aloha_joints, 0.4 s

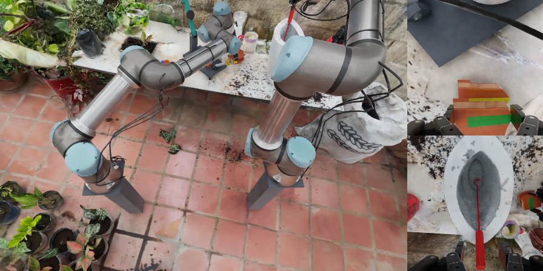R joints 68 -88 84 -106 -84 -14, 610 -481 371, 37 -3 -93, 12 99 1, 51. L joints 42 -21 25 -111 -101 32, 698 -252 40, 5 -35 -94, 99 15 0, 76. Camera -355 -7 947, 49 -4 -87, -4 -100 2
[0.730, -0.375, 0.443, -1.942, -1.768, 0.551, 0.86, 1.192, -1.538, 1.460, -1.856, -1.465, -0.237, 0.58]

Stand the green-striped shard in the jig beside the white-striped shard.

[0.666, -0.674, 0.931, -2.312, -1.541, 0.821, 0.41, 1.218, -1.486, 1.397, -1.683, -1.342, 0.201, 0.28]
